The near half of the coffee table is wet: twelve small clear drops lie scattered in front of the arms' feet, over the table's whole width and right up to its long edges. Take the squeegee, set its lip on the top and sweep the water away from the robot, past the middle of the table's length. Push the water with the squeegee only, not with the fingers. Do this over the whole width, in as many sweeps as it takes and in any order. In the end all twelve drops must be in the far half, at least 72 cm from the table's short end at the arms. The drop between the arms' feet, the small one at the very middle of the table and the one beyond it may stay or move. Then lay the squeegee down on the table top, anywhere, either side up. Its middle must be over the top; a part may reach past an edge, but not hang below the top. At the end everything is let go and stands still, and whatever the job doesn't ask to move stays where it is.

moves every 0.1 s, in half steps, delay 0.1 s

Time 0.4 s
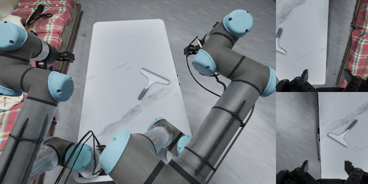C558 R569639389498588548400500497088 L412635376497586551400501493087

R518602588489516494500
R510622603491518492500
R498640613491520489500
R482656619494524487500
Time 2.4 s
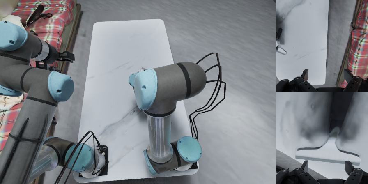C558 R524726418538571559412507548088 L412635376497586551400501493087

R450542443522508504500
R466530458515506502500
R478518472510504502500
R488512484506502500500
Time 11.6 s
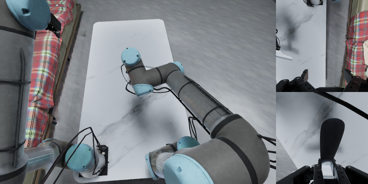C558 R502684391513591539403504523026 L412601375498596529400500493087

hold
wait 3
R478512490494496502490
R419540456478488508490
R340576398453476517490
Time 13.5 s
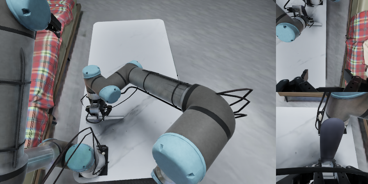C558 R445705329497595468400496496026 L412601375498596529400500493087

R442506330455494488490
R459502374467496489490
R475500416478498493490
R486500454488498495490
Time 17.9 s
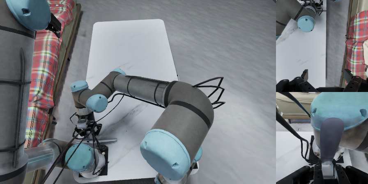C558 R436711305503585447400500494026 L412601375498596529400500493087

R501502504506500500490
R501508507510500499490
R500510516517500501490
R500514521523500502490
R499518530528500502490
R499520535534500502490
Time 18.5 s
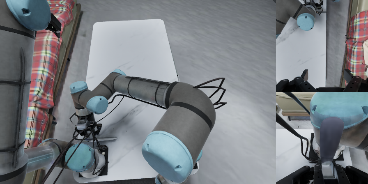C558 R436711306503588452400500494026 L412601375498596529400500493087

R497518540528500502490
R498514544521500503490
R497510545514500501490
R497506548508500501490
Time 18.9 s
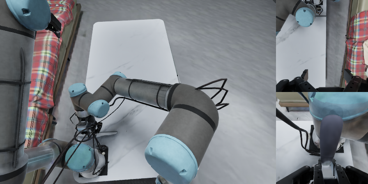C558 R436714311502593463400500494026 L412601375498596529400500493087

R498506544
R497506545
R497506545
R497506548503500500490
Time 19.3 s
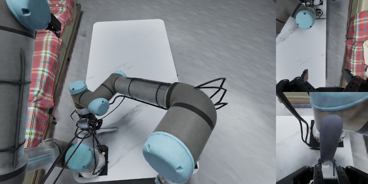C558 R436714316502594466400500494026 L412601375498596529400500493087

R498506549
R498508549506500500490
R496508551
R496508551
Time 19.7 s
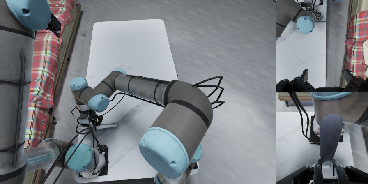C558 R436715321502594467400500494026 L412601375498596529400500493087

R496506551
R496506551503500500490
R496506551
R497506548503500500490
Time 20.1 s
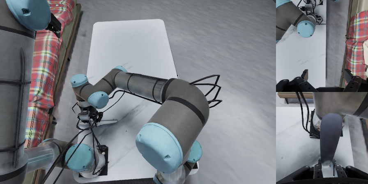C558 R435715327502595468400500494026 L412601375498596529400500493087

R497506548
R497504548
R497504548
R498504549
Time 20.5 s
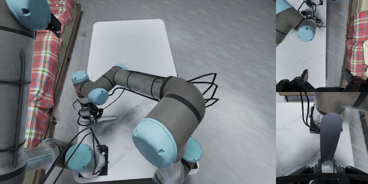C558 R435716333502595469400500494026 L412601375498596529400500493087

R498504549
R496504551
R496504551
R499502541
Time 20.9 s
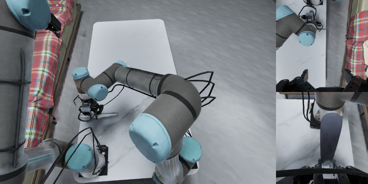C558 R434716339502595469400500494026 L412601375498596529400500493087

R499502541
R499502541
R497502545
R497504548
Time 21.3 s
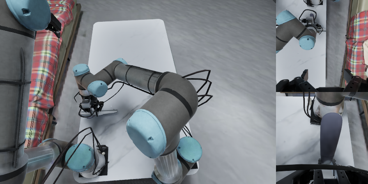C558 R434716344502595469400500494026 L412601375498596529400500493087

R498504549
R496504551
R496504551
R497504540
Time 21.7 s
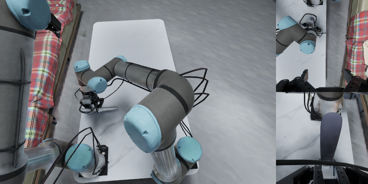C558 R434716350502595469400500494026 L412601375498596529400500493087

R499504541
R499502541
R498502544
R498502547
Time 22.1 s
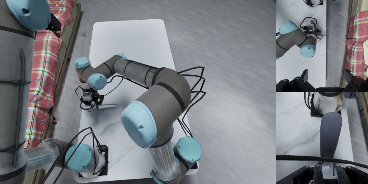C558 R433716355502595469400500494026 L412601375498596529400500493087

R498504549
R496504551
R496504551
R499504541
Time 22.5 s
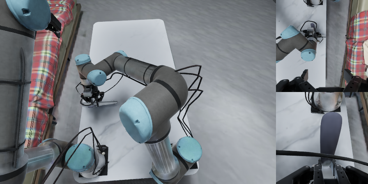C558 R433716360502595469400500494026 L412601375498596529400500493087

R499504541
R499504541
R497504545
R497504548
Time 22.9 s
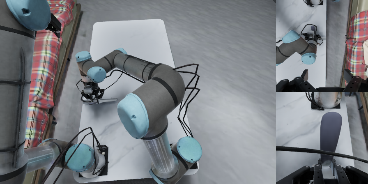C558 R433716365502595469400500494026 L412601375498596529400500493087

R498504549
R498504549
R498504549
R499504541
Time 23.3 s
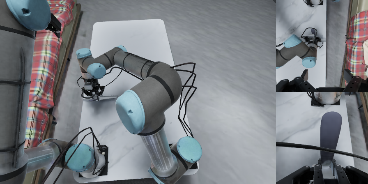C558 R432716370502595469400500494026 L412601375498596529400500493087

R499504541
R497504542
R497504545
R497504548
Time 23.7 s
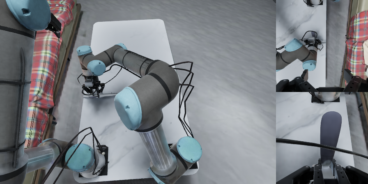C558 R432717376502595469400500494026 L412601375498596529400500493087

R498504549
R498504549
R498504549
R499502541
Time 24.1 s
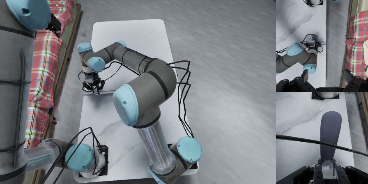C558 R431717382502595469400500494026 L412601375498596529400500493087

R499504541
R499504541
R498504544
R498504547
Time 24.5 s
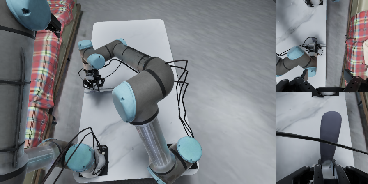C558 R431717387502595469400500494026 L412601375498596529400500493087

R498504549
R496504551
R496504551
R499504541
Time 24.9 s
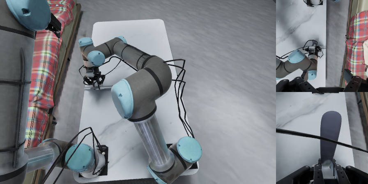C558 R431717392502595469400500494026 L412601375498596529400500493087

R499504541
R499504541
R498504544
R498504547
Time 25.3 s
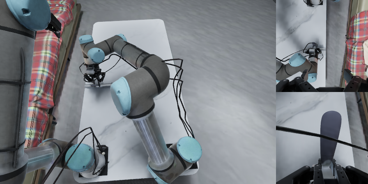C558 R430717397502595469400500494026 L412601375498596529400500493087

R498504549
R498504549
R498504552
R499504541
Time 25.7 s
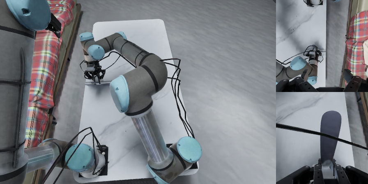C558 R430717403502595469400500494026 L412601375498596529400500493087

R499504541
R499504541
R498506544
R498506547
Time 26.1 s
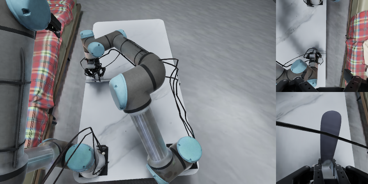C558 R430717408502595469400500494026 L412601375498596529400500493087

R498506549
R498506549
R498504552
R499504541
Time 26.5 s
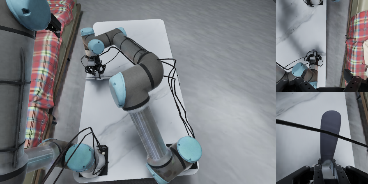C558 R429717414502595469400500494026 L412601375498596529400500493087

R499504541
R499504541
R498504544
R498504547
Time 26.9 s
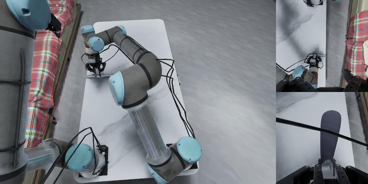C558 R429717419502595469400500494026 L412601375498596529400500493087

R498506549
R498506549
R498506549
R499506541
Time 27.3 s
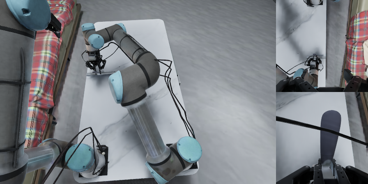C558 R429717424502595469400500494026 L412601375498596529400500493087

R499458530493498498490
R500410516485498498490
R501412507485498498490
R501430502489500499490
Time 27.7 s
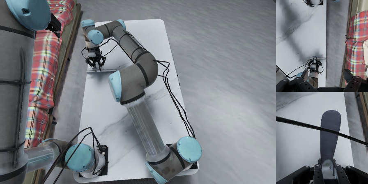C558 R428713428503594467400500493026 L412601375498596529400500493087

R503458500492500499490
R501482502
R501494502
hold
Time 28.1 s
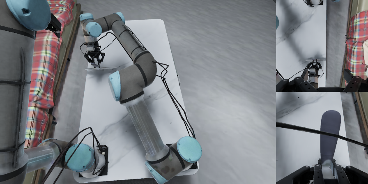C558 R428706428503593464400501493026 L412601375498596529400500493087

hold
hold
hold
hold
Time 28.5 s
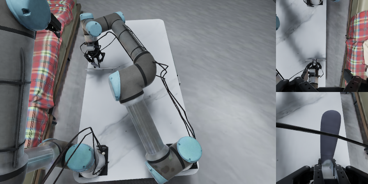C558 R429706429503593463400500493026 L412601375498596529400500493087

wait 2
R500498497
R505492490
R513482478
R521470463497500500490
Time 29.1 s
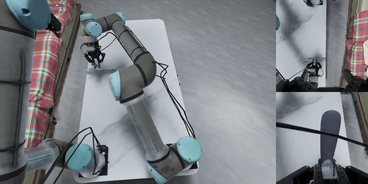C558 R429707428503593462400501493026 L412601375498596529400500493087

R532458446
R542450426494500500490
R555444407493500501490
R565440385492500499490
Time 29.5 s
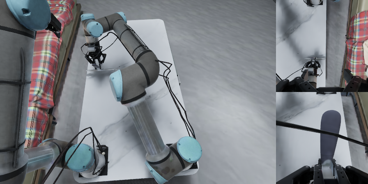C558 R432703422503592461400501493026 L412601375498596529400500493087

R576440368490500501490
R586442346489500499490
R596446327489500499490
R605454310489500499490
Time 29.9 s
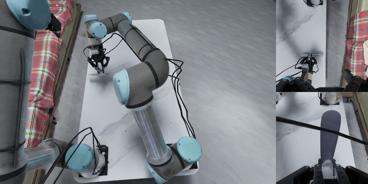C558 R441697407504590457400501493026 L412601375498596529400500493087

R612464294487500501490
R620476279487500501490
R624490268486500499490
R596496318489500499490
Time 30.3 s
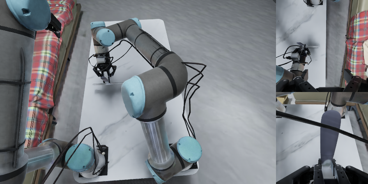C558 R454692384504588452400501493025 L412601375498596529400500493087

R598506314489500499490
R601518309490500501490
R610528291490500501490
R615540275490500501490
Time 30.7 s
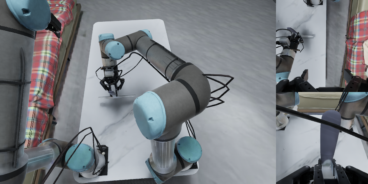C558 R466693360504585448400501493025 L412601375498596529400500493087

R615550273489500499490
R610558279489500499490
R604564293489500499490
R594566309492500499490
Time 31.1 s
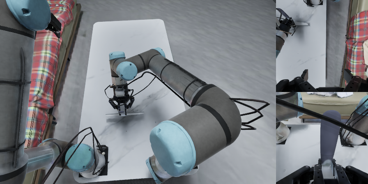C558 R480698333504583444400500493025 L412601375498596529400500493087

R582564333492502499490
R569558357494502500490
R555548386
R540534418
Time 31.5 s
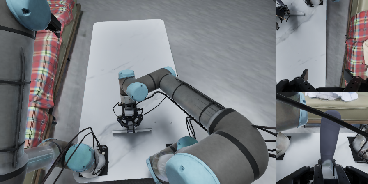C558 R490706313504581441400501493025 L412601375498596529400500493087

R525522449
R515512471
R507506486
R502502493
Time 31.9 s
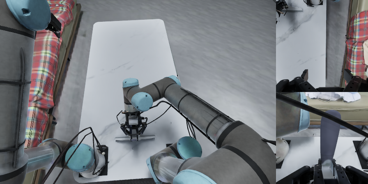C558 R494710305504580440400501494025 L412601375498596529400500493087

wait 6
R500506503
R501512504
R501518507503500500490
R501524510507500502490
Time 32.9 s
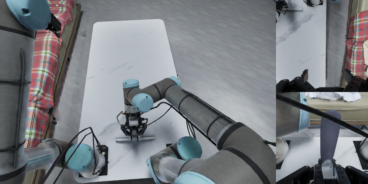C558 R494710304504580441400500494025 L412601375498596529400500493087

R500524518510500502490
R499522530511500501490
R499516538511500501490
R498512544507500499490
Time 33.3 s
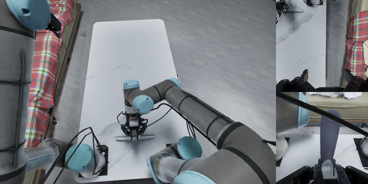C558 R494713306503582444400500494026 L412601375498596529400500493087

R498508547
R498504544
R498504544
R497504545
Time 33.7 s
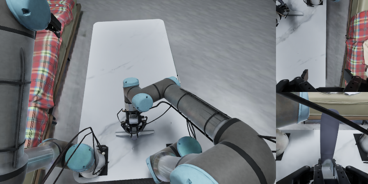C558 R494714311504584445400500494025 L412601375498596529400500493087

R497504548503500500490
R496504551
R498504547
R498504547
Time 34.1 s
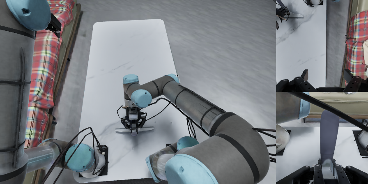C558 R493714316504584446400500494025 L412601375498596529400500493087

R498504547503500500490
R498506549
R498506549504500502490
R498506549
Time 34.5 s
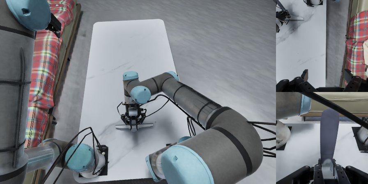C558 R493714322504585447400500494025 L412601375498596529400500493087

R498506549506500500490
R496506551
R498506552
R498504552
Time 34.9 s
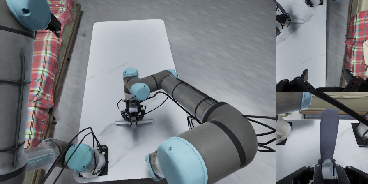C558 R493715327503586448400500494025 L412601375498596529400500493087

R498504552503500500490
R498504549
R497504548
R498504549
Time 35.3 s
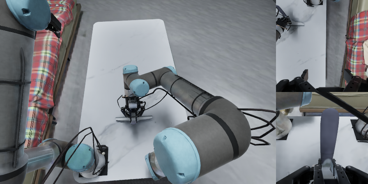C558 R492715333503586449400500494025 L412601375498596529400500493087

R498504549
R498502552
R498502552
R498502552
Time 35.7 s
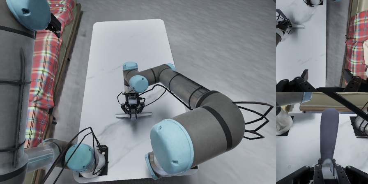C558 R492716339503586450400500494025 L412601375498596529400500493087

R498502552
R499502541
R499502541
R499502541
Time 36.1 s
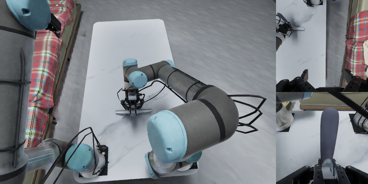C558 R491716345503586450400500494025 L412601375498596529400500493087

R498504544
R499504548
R498504549
R499502551
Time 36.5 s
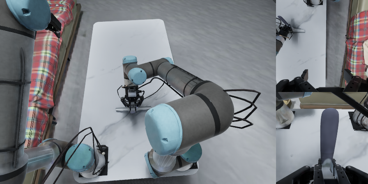C558 R491716350503586450400500494025 L412601375498596529400500493087

R498502552
R499502541
R499502541
R499504541
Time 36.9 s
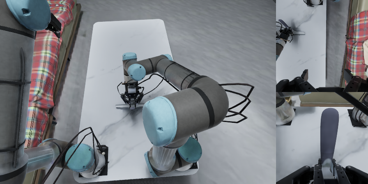C558 R491716355503586450400500494025 L412601375498596529400500493087

R500504545
R499504548
R498502549
R499502551
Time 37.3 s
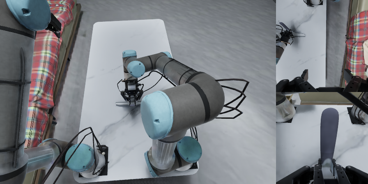C558 R490716360503586450400500494025 L412601375498596529400500493087

R499502551
R499502541
R499504541
R499504541
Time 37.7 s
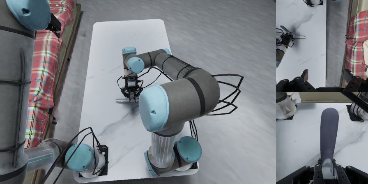C558 R490716366503586450400500494025 L412601375498596529400500493087

R500504545
R499504548
R498504549
R499502551
